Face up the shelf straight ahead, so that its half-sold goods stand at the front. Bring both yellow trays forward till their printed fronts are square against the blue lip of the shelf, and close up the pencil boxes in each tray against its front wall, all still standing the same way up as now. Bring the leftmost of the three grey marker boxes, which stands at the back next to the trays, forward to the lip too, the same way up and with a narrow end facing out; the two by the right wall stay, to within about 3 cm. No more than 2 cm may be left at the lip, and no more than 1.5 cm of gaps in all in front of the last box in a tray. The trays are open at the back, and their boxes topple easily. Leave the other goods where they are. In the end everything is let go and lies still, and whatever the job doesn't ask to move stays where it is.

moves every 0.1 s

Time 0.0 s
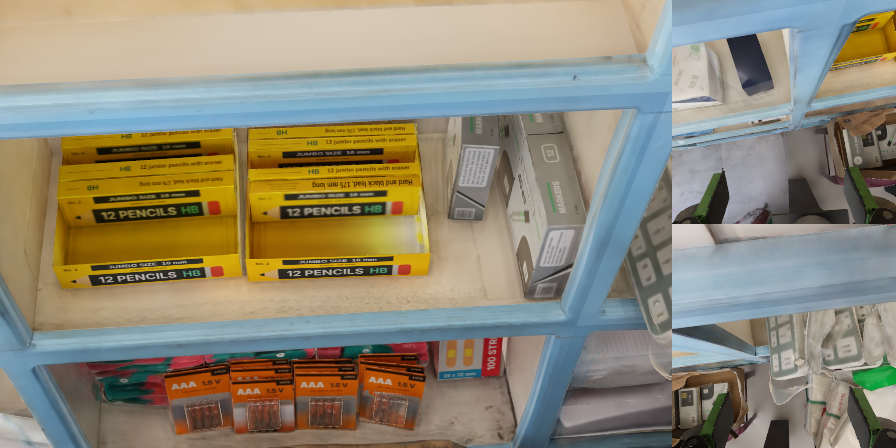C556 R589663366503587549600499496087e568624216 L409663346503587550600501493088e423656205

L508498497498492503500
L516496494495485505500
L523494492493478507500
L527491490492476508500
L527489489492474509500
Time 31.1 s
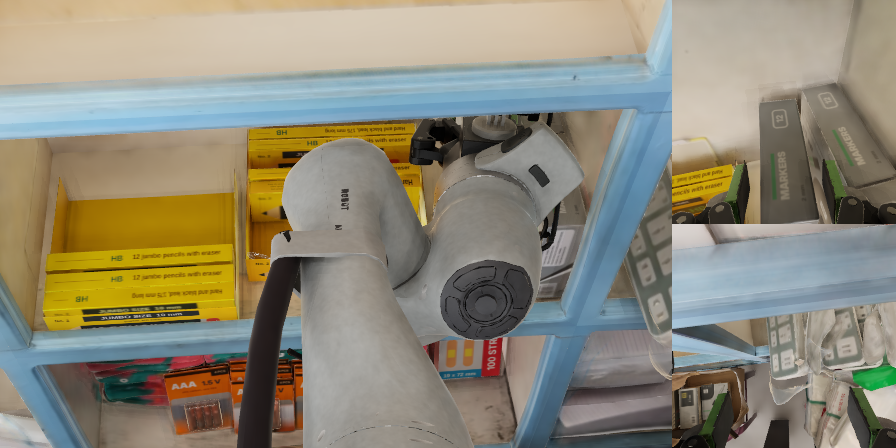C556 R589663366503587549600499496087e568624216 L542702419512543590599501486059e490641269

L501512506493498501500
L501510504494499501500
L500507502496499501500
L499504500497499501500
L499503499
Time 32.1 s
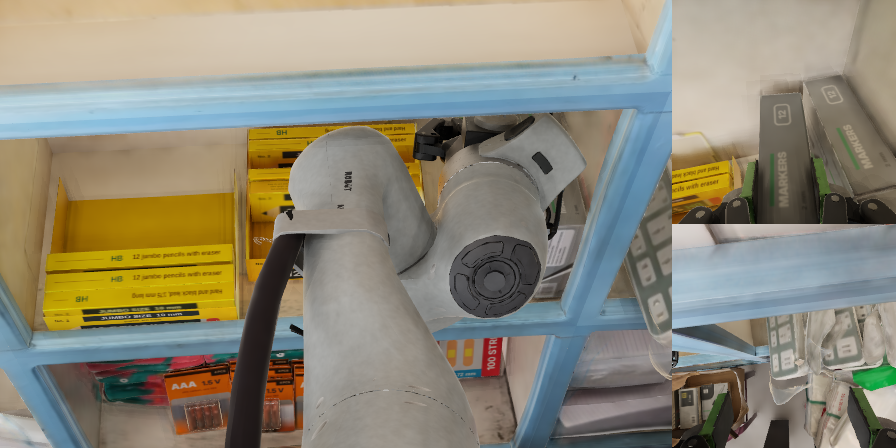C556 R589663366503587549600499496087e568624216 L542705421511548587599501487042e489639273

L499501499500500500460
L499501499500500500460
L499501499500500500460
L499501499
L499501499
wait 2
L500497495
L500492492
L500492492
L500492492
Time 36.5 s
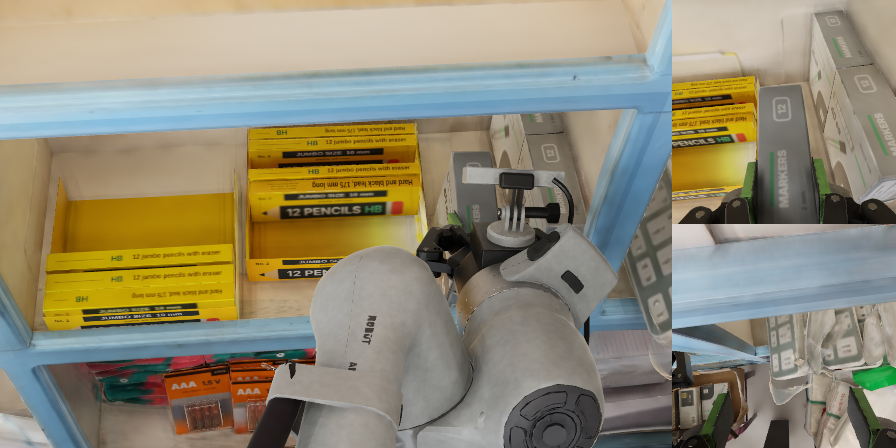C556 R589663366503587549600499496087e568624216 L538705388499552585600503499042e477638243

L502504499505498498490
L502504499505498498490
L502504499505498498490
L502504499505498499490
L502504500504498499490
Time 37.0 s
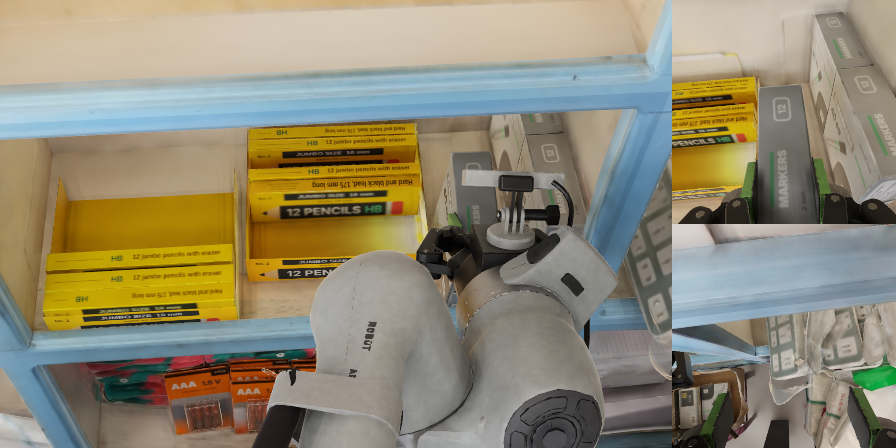C556 R589663366503587549600499496087e568624216 L538705388499551586600502500042e477640242

L502504500504498499490
L502504500503499499490
L502504500503499499517
L502504500501500500517
L502505500500500500517
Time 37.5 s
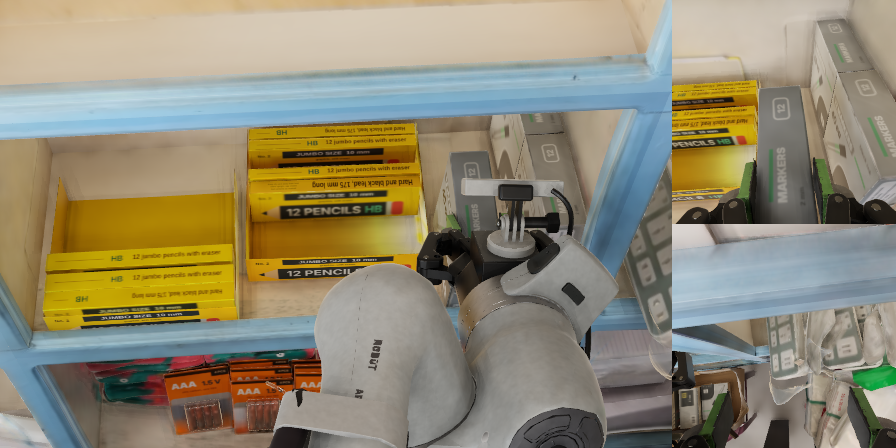C556 R589663366503587549600499496087e568624216 L538705387498548588600501502051e478644240

L502504500500500500514
L500498503
L500494505
L500494505
L500494505
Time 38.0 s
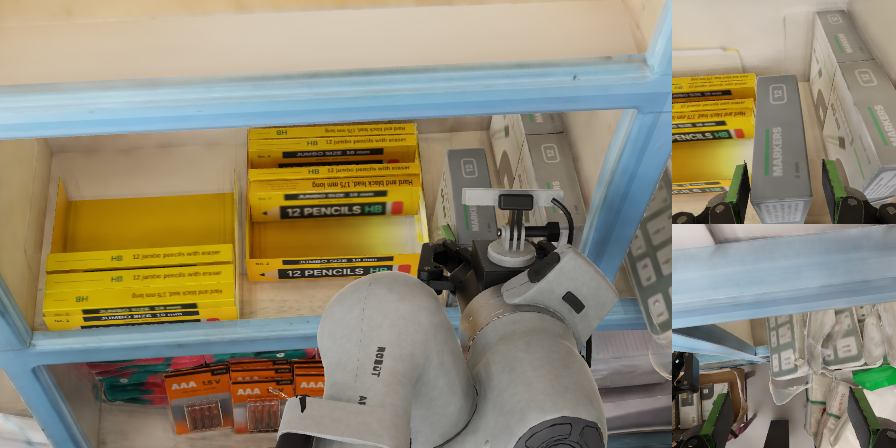C556 R589663366503587549600499496087e568624216 L538707386498549587600501502059e478644240

L500495505
L500496504
L501498503
hold
L501493487496502501500
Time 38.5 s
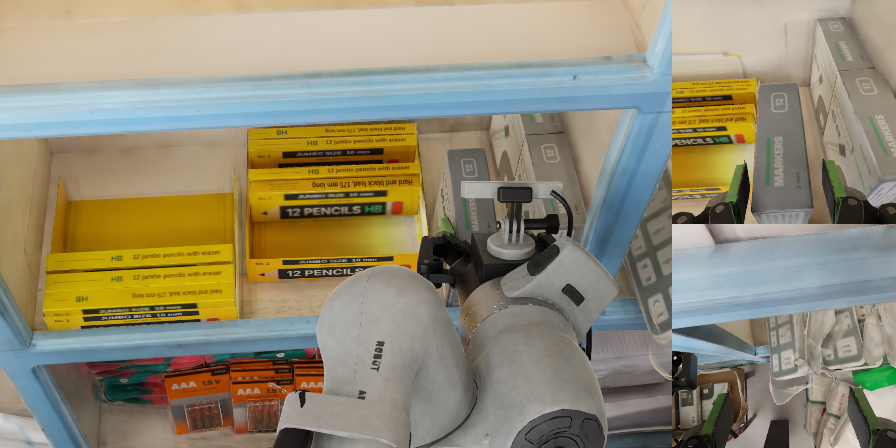C556 R589663366503587549600499496087e568624216 L538706388498548588600500502059e478644240

L501486474492504501500
L500483464488506501529
L497487457485506500529
L492497457483506500528
L489507466484505500516
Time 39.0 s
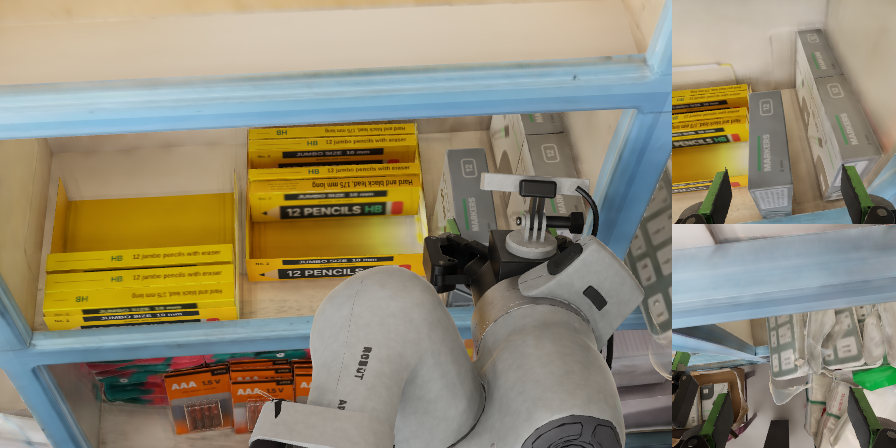C556 R589663366503587549600499496087e568624216 L541696381503550587600501496084e472638236

L488513472484505501500
L488514476485505501500
L489513477487505502500
L490513477487504502500
L491514477488504502500
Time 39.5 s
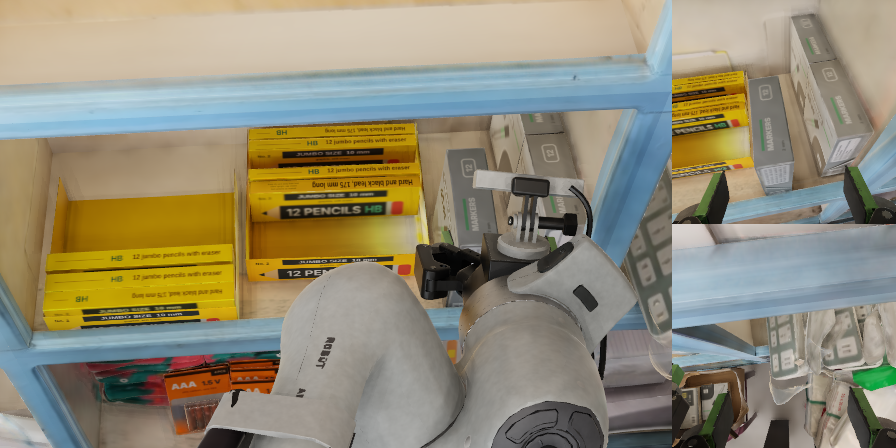C556 R589663366503587549600499496087e568624216 L540694375507557582600500491087e464630236

L491514477488504502500
L491514478488505502500
L491515480489504502500
L491517483489503502500
L491518486490502502500
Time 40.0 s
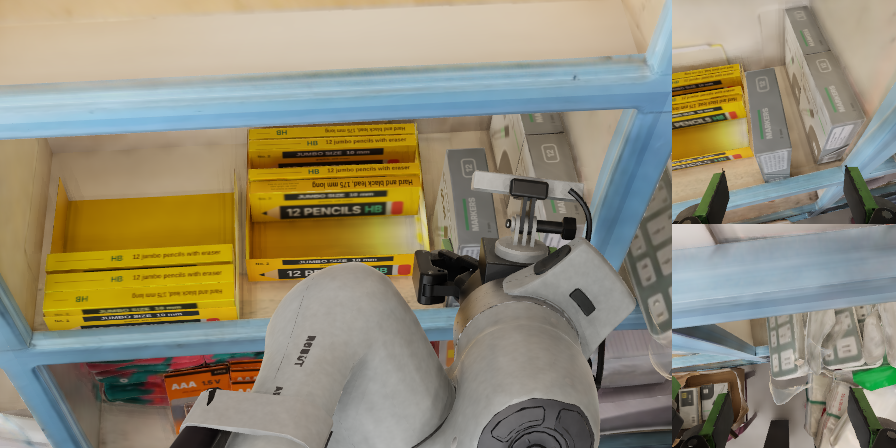C556 R589663366503587549600499496087e568624216 L540692372510559580599500488087e460626236

L491518488491502502500
L492518489492502502500
L492518489492502502500
L494516489492502502500
L496512492493501501500
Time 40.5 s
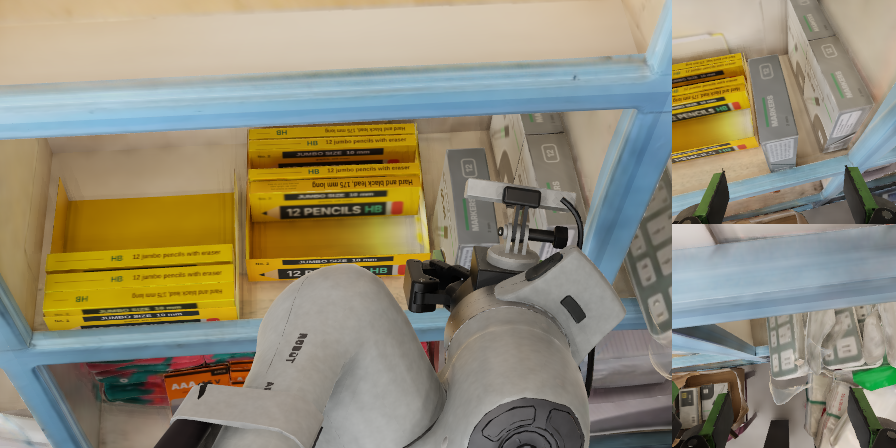C556 R589663366503587549600499496087e568624216 L538695370509563578599502487087e458624237

L499508495495501500500
L501504498497500499500
hold
hold
L501498501
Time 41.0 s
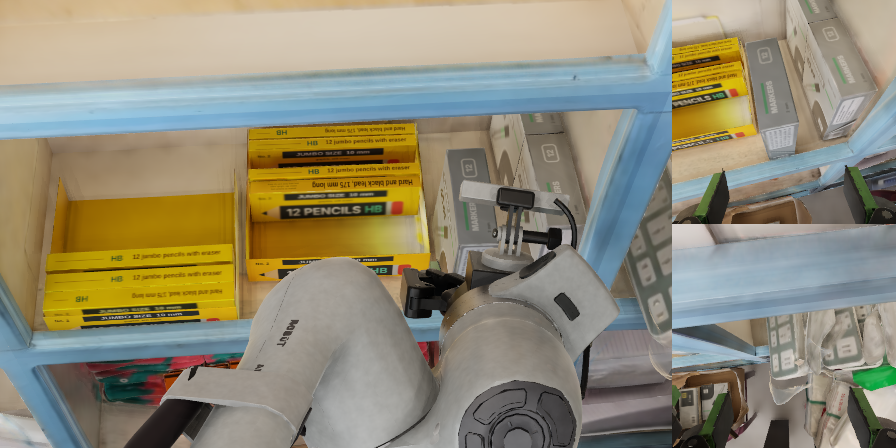C556 R589663366503587549600499496087e568624216 L537698368510566574599501486087e456620240

L501497502
L501497502
L501497502
L501497502
L501497502
L501497502
L501497502
L501497502
L500498502
L500498502
L499499502
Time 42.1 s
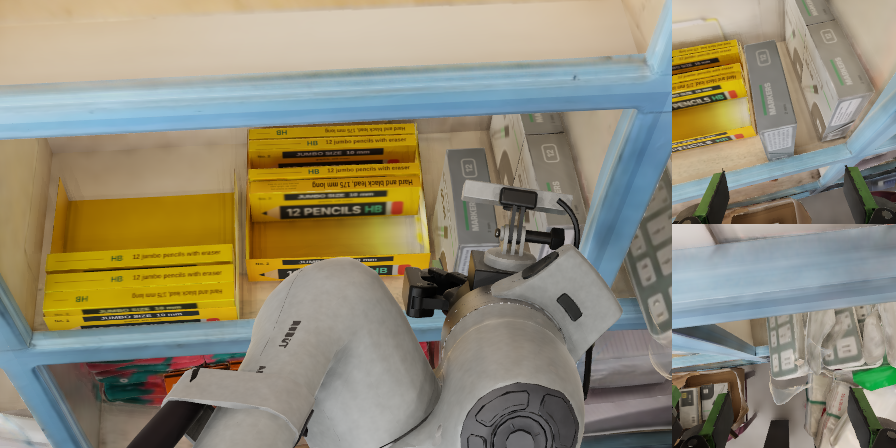C556 R589663366503587549600499496087e568624216 L538697368510566575599501486087e457621240

hold
hold
hold
hold
hold
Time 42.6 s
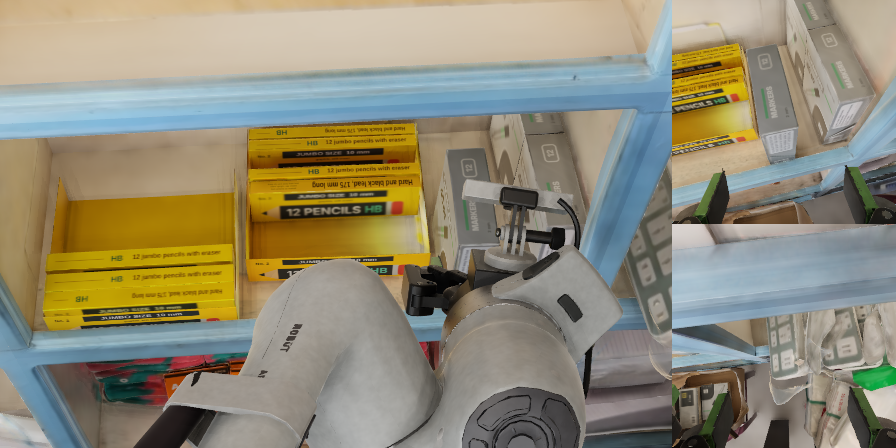C556 R589663366503587549600499496087e568624216 L537696369509565576599501486087e457622239

L500502500
L501502499
L500502499e499498502
L498502500499500501500e499498501
L495503501498501502500e499499501
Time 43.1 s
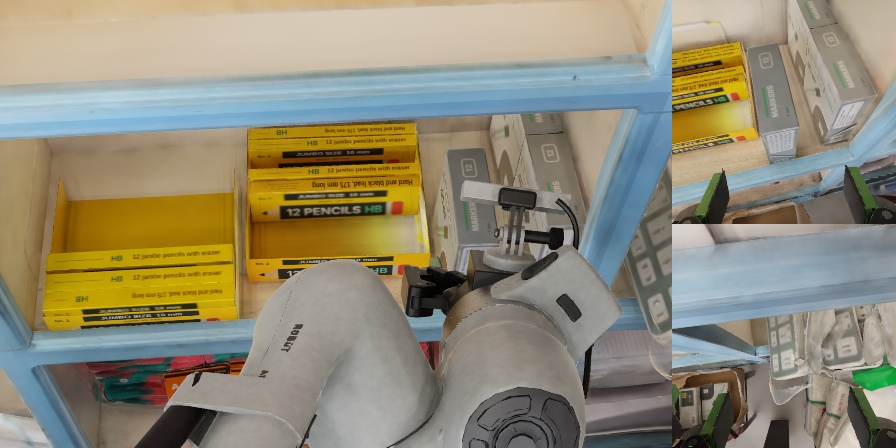C556 R589663366503587549600499496087e568624216 L537697369509565576599501487087e457622239

L491504502498501504500e500499501
L486506502497501506500e500500500
L482508503496502508500e500501498
L478510503495503509500e500502497
L474511503494503510500e500504496
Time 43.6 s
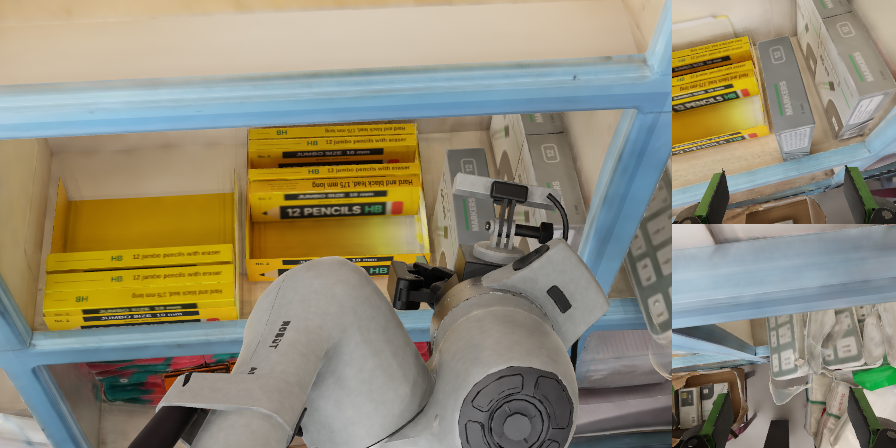C556 R589663366503587549600499496087e568624216 L533699370505568573599507486087e458622239

L470512503494503511500e501505494
L468512502494504512500e501506493
L466513501493505512500e501507492
L465513500492506512500e500507491
L463514499491507512500e500508491
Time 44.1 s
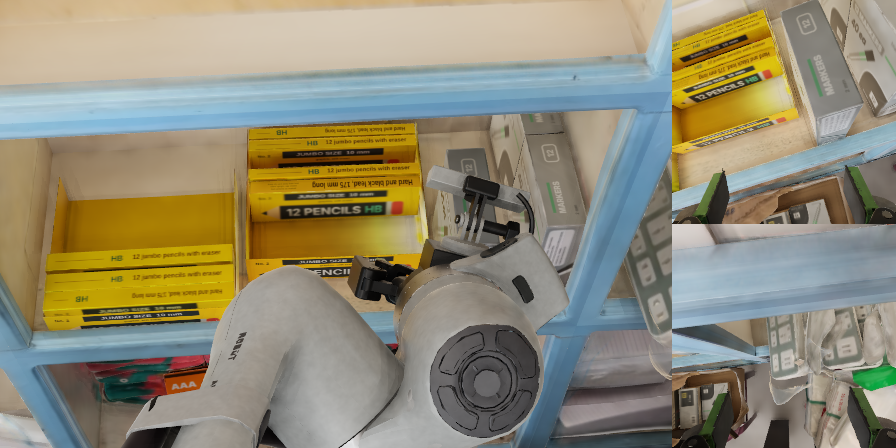C556 R589663366503587549600499496087e568624216 L523705372499575567596518481087e459623238

L463514498491507512500e500508491
L463516496490509512500e501508491
L464517494489510511500e501508491
L465518492488511510500e501509491
L466518490487512509500e501509491
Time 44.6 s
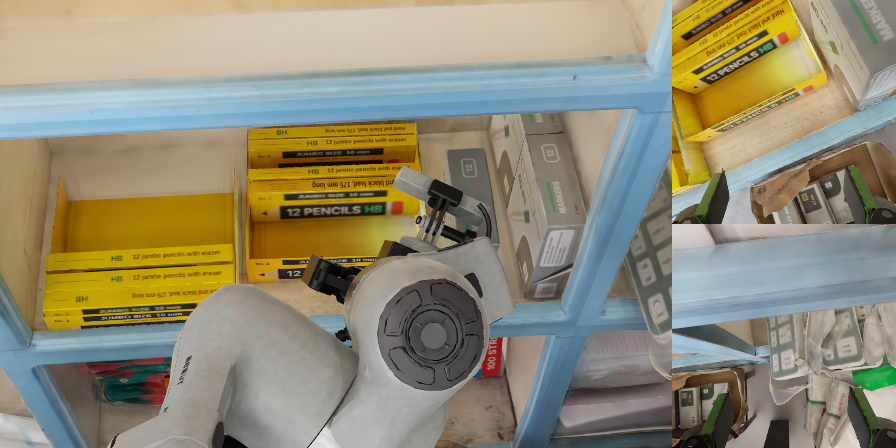C556 R589663366503587549600499496087e568624216 L512712371495582557591527469087e460626236

L468518489487514508500e501509491
L471518487487515507500e501509491
L474518486487517505500e501510491
L477518484487518504500e501510491
L480517484487519502500e501510491
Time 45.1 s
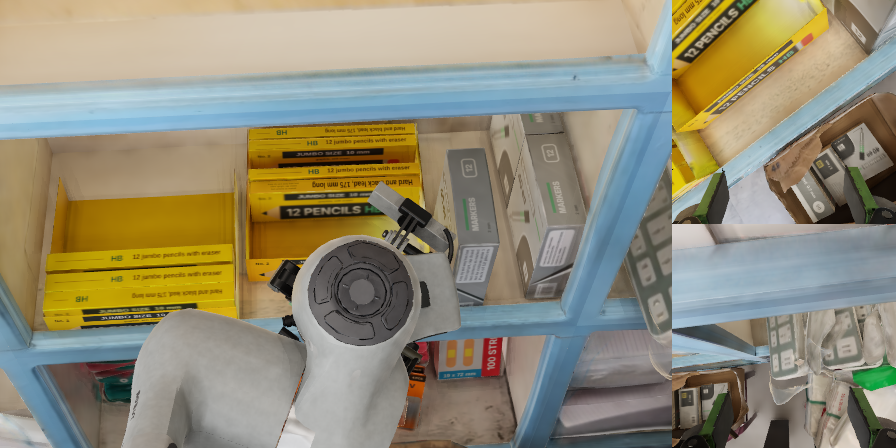C556 R589663366503587549600499496087e568624216 L503719367498590543582527449087e461629235

L484516483488520500500e501511491
L487514483489521498500e501511491
L491513483491522497500e501511491
L494511483492523495500e500511491
L497509484494524494500e500511491
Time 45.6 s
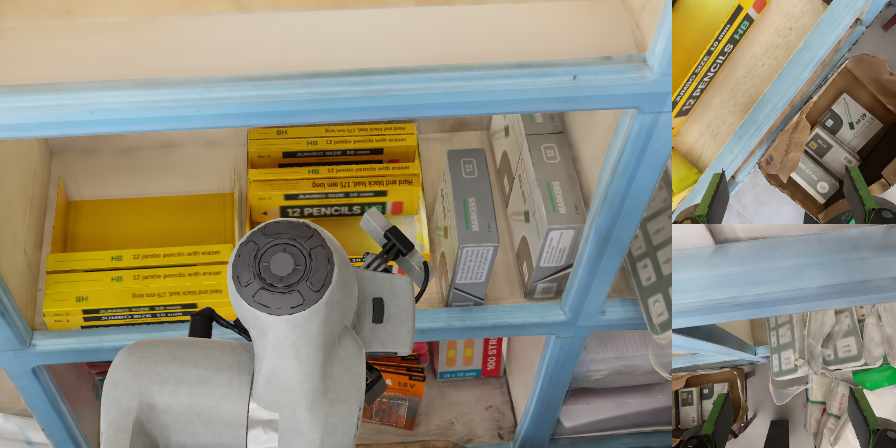C556 R589663366503587549600499496087e568624216 L501725362510594531567517427087e463632233

L499507485495524493500e501511491
L501505486497524492500e501510492
L503503487498524491500e501510492
L505501488500523490500e500510492
L507499489501523490500e500510492
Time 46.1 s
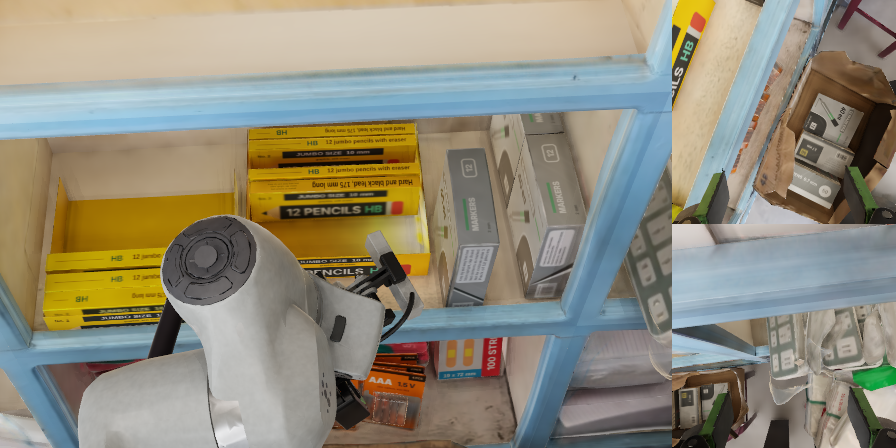C556 R589663366503587549600499496087e568624216 L503727358527593524545510411087e464635231

L508497490503522490500e500509492
L508496491504521489500e500509493
L508494492505520489500e500509493
L508493493506519490500e500508493
L507492494506518490500e499508494
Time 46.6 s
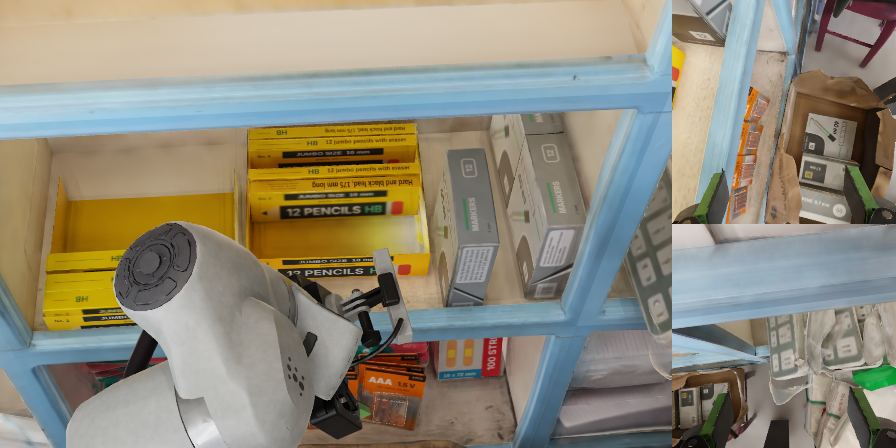C556 R589663366503587549600499496087e568624216 L507726357541589521526511404087e465637230

L507491494507517490500e499507494
L506491495506515491500e499507494
L505491495506513492500e499506495
L504491495506511492500e499505495
L503491495505510493500e498504495
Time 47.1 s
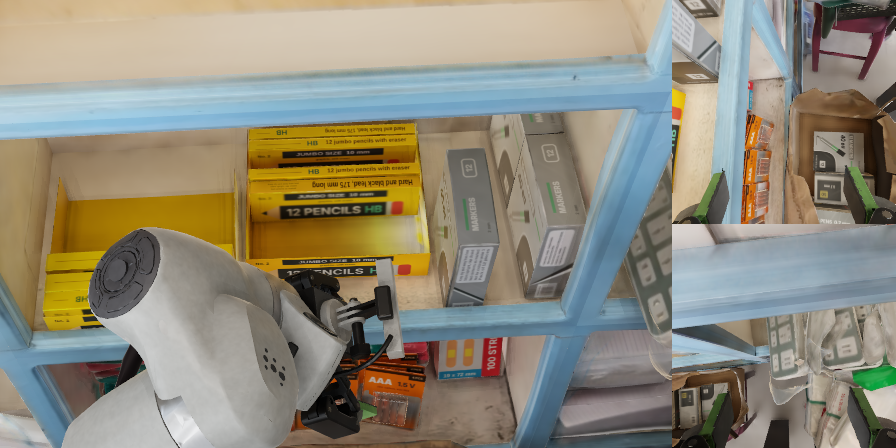C556 R589663366503587549600499496087e568624216 L511724357553583521511517402087e465639229

L501493495504508494500e498504496
L500494495502506495500e498503496
L499496495501505496500e498502497
L498496495501504496500
L498497495500503496500
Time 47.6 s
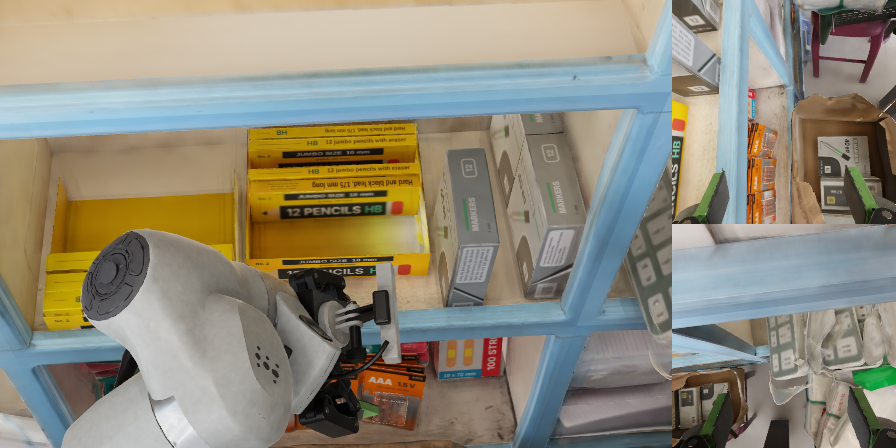C556 R589663366503587549600499496087e568624216 L512723357555581520507520402087e465640229

L497497495500503497500
L497498495500502498500
L498498497
L499499497
L500500497
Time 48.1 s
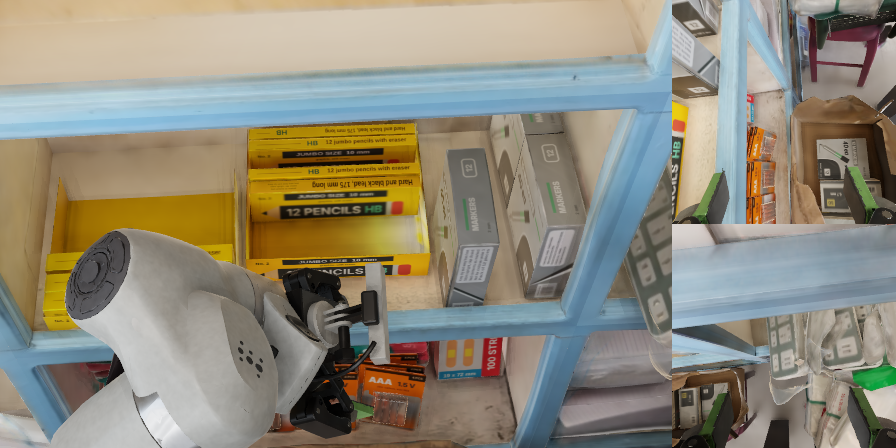C556 R589663366503587549600499496087e568624216 L511722356558579519506520402087e465640228

L501500497
L501500497
L501500498
hold
hold
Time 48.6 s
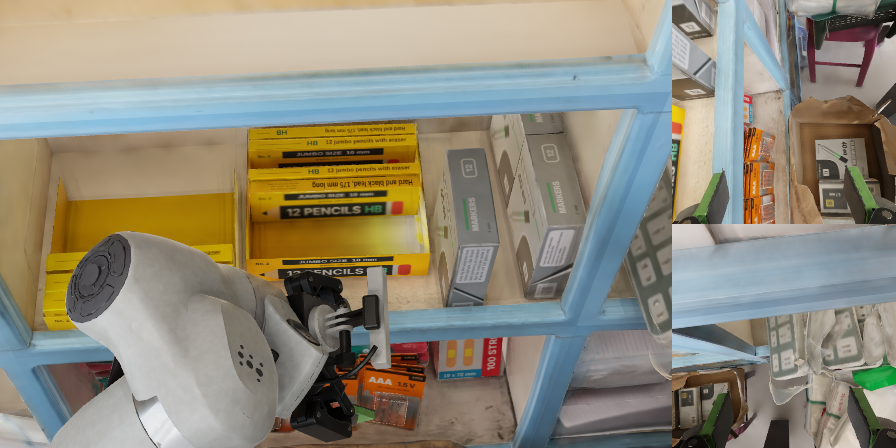C556 R589663366503587549600499496087e568624216 L511722355558579519505520402087e465640228

hold
hold
L499500516499500496500
L498500531498501491500
L497500543497501488500
L497502552495502486500
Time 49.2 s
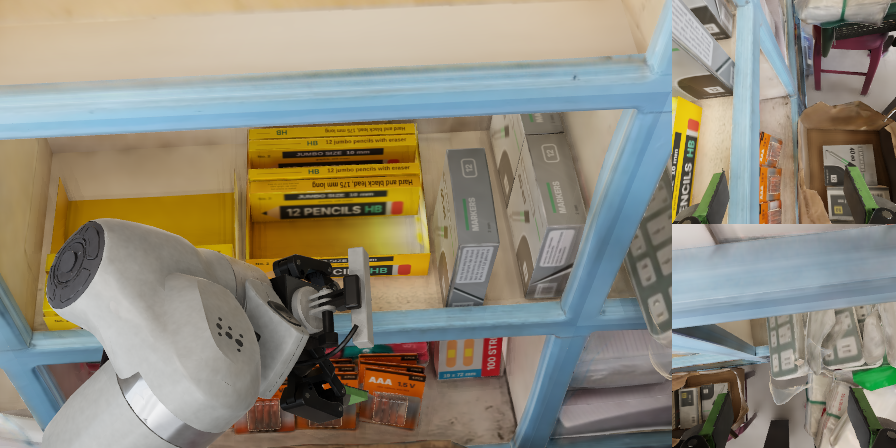C556 R589663366503587549600499496087e568624216 L509721361562576519506520402087e470640235

L501502556494503485500
L507501556494504484500
L510498556494504482500
L512496555494504481500
L513493553495504480500
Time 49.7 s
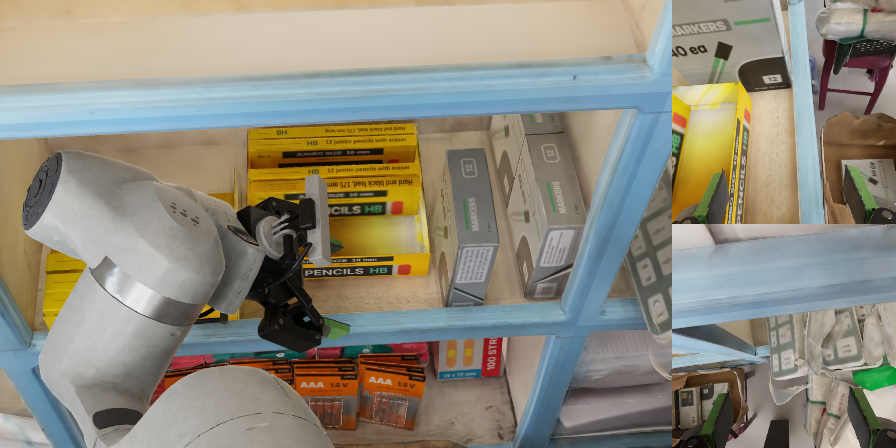C556 R589663366503587549600499496087e568624216 L506724378571569514507514401087e483635260

L514491539497503484500
L514489525498503488500
L515497511497502491500
L516507503494502494500
L514516501492502495500
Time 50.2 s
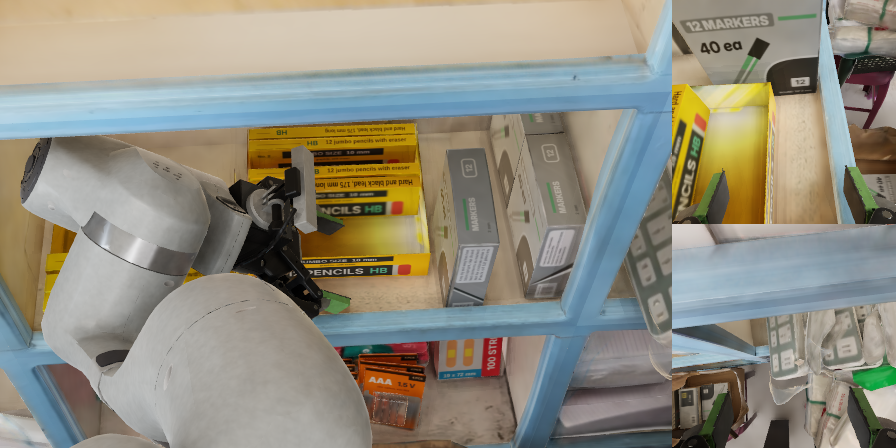C556 R589663366503587549600499496087e568624216 L506727387577563510506508400087e485631277

L512519504491501495500
L512509501493501494500
L513499496496500494500
L513496490498500495500
L513496483498500496500
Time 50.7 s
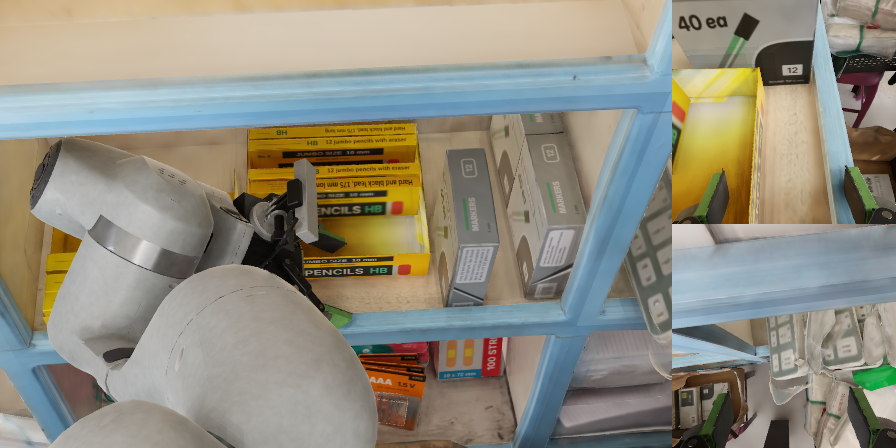C556 R589663366503587549600499496087e568624216 L507732385578562506506502400088e486632280

L513496477498500496500
L511495474498500496500
L510495472499499497500
L509493472499499496500
L509494469498500496500
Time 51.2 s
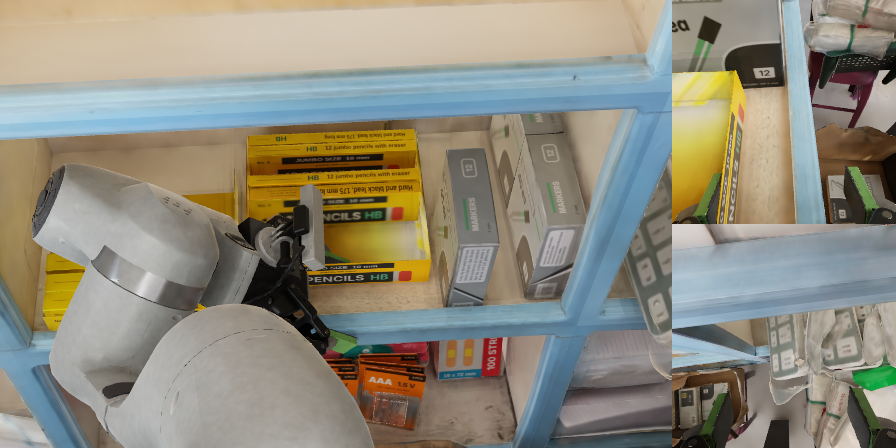C556 R589663366503587549600499496087e568624216 L508732377577563506505503400088e484631273

L510494468497500495500
L510493471497500495500
L510493474497499495500
L509494476497499495500
L509494477497499496500
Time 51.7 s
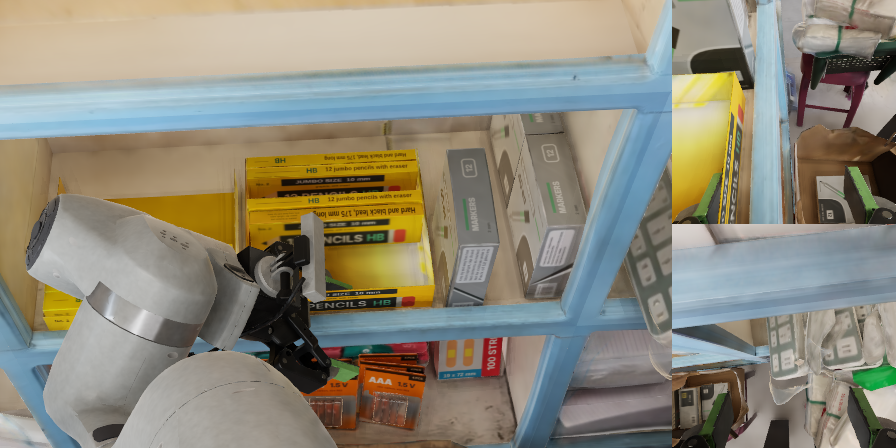C556 R589663366503587549600499496087e568624216 L509732370578563506505504400088e482630265

L509495481497499496500
L509495486496499496500
L509496490496499496500
L508496493496499495500
L508496494496500495500
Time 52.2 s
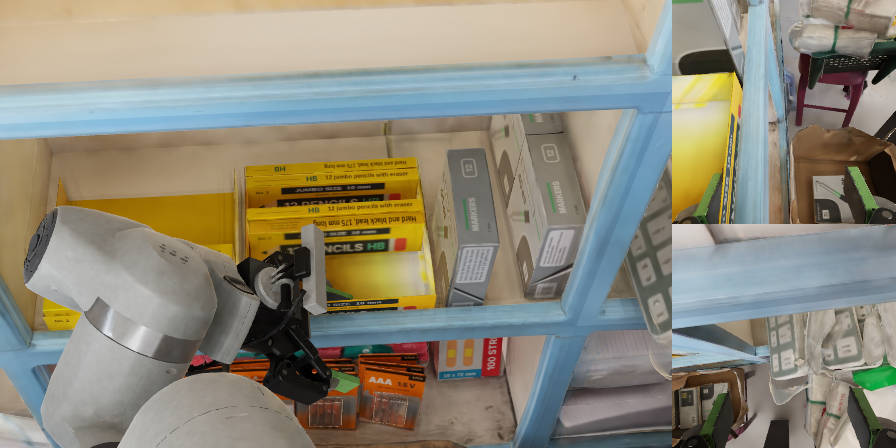C556 R589663366503587549600499496087e568624216 L509731367577563507505504400088e480629262

L508496494496500495500
L508496502496500496500
L507496510496500496500
L506481512497501495500
L505468515499501494500
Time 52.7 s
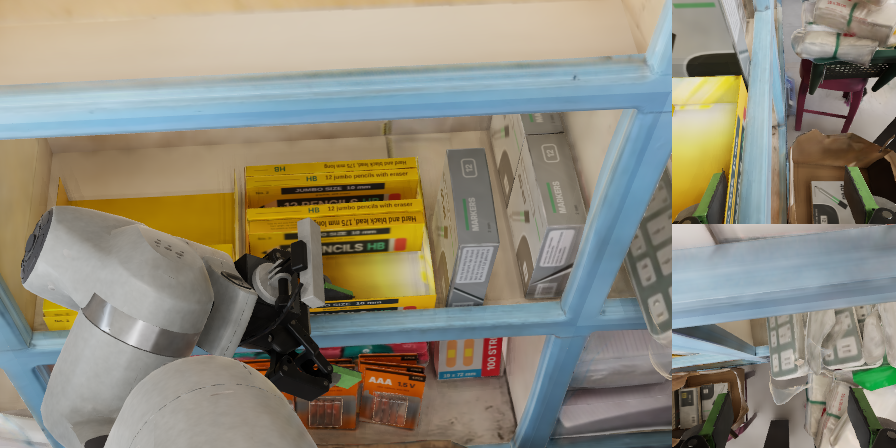C556 R589663366503587549600499496087e568624216 L509730369579561507507503400088e479627265

L504466527501502495500
L503471537502502496500
L503481534502502497500
L502488540503503499500
L501493544505503500500
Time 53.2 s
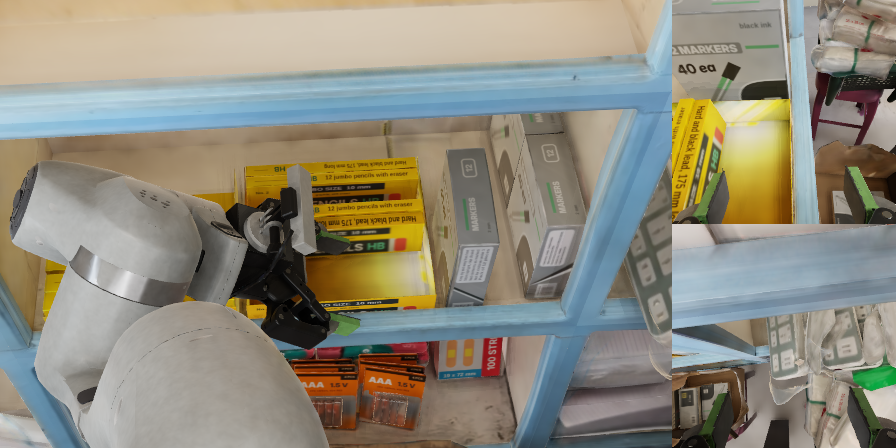C556 R589663366503587549600499496087e568624216 L508721380581558511509507401088e479625270

L503496539506504501500
L502498539508504502500
L502499536510504504500
L502500534510503504500
L502501528509502504500
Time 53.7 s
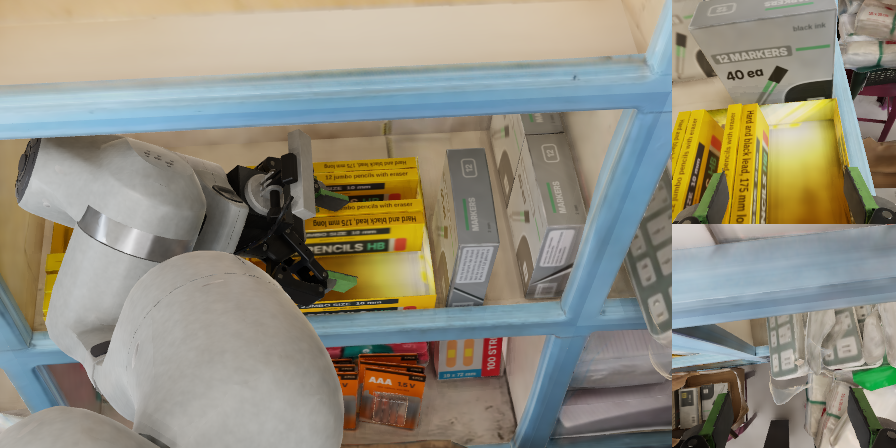C556 R589663366503587549600499496087e568624216 L508720391580557515508516402088e481626278

L502503526509502505500
L502504524509501505500
L502504523509501505500
L502505522508501505500
L501505522508501505500
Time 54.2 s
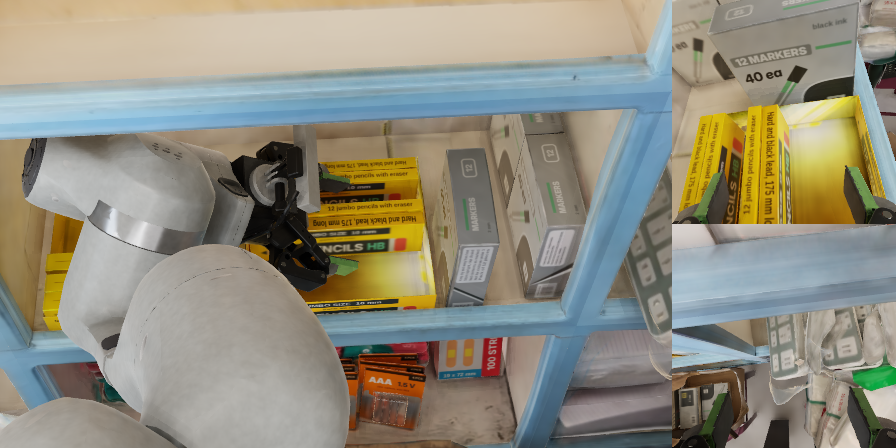C556 R589663366503587549600499496087e568624216 L508719396579557520507523403088e481626279

L500506522508501505500
L500506522508501506500
L500506521507501506500
L501506518505501505500
L501506515504501504500
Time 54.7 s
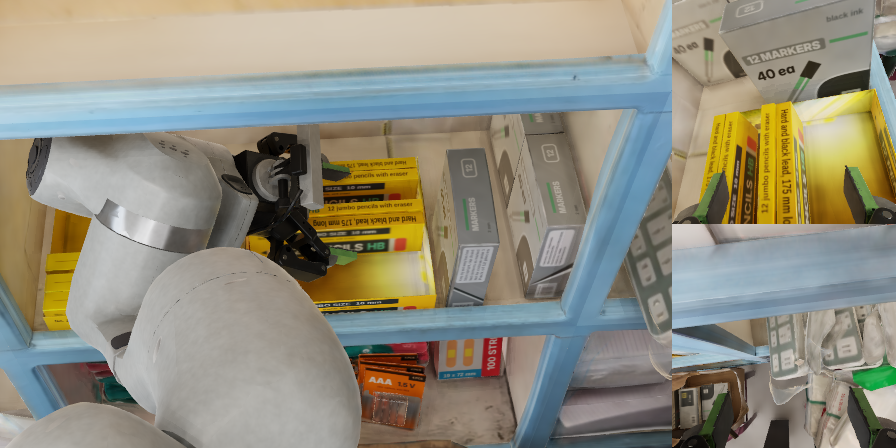C556 R589663366503587549600499496087e568624216 L508719399578558523507529404088e483628279

L501506513503501503500
L501506512503501503500
L501506512503501503500
L501505512503501503500
L501505510502501503500
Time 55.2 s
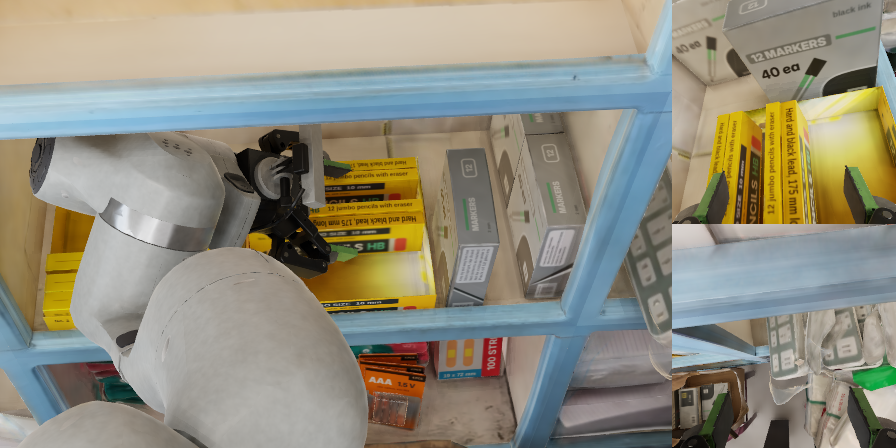C556 R589663366503587549600499496087e568624216 L508720400578558524507530405088e484629280

L500504507501501503500
L500502503
hold
L501498498
L501497498
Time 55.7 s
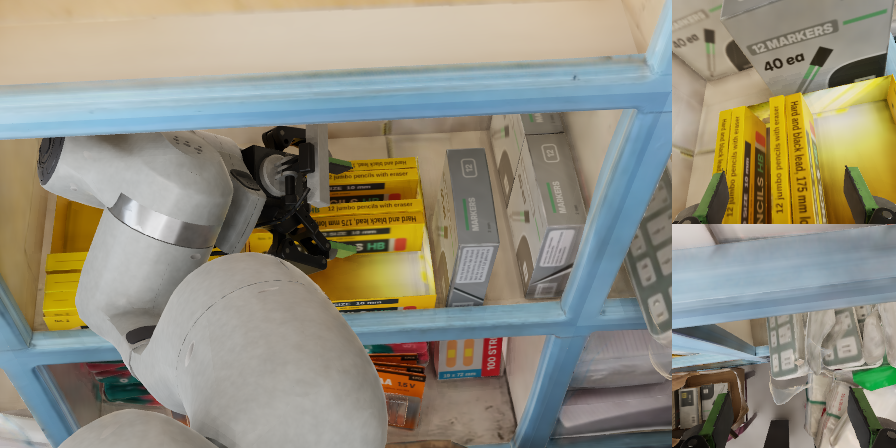C556 R589663366503587549600499496087e568624216 L508721402576561524504532405088e486633281

L501497498
L500497499
L500497499
L500497499
L500497499
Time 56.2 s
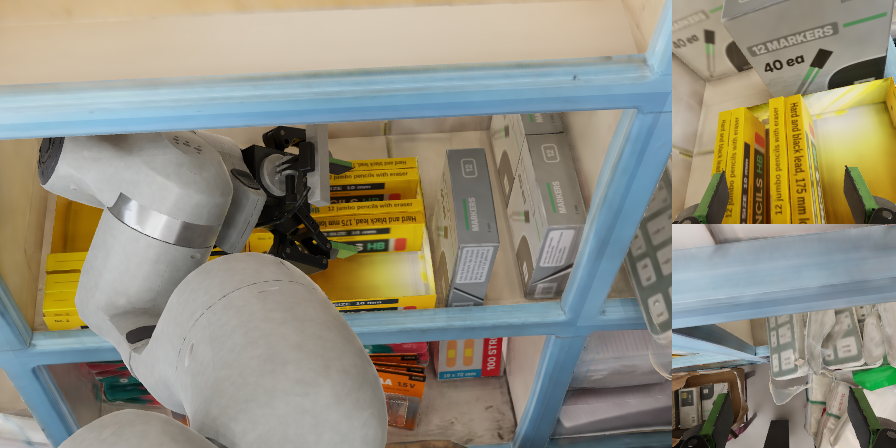C556 R589663366503587549600499496087e568624216 L509721402576560524505532405088e486633281

L500498499
L500498499
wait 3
L501500498
L500500498
L500500498
L500504500506499502500
L499508502512497505500
L498512504518496508500
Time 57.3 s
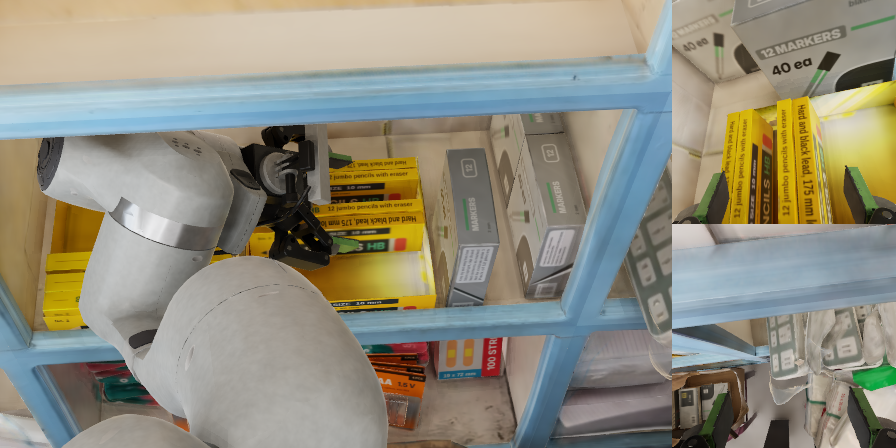C556 R589663366503587549600499496087e568624216 L509720403576559527507534406087e486633280

L497518503521496512500
L495521502522496514500
L492522504523495516500e524559455
L491521506517496513500e525562464
L490521506512498511500
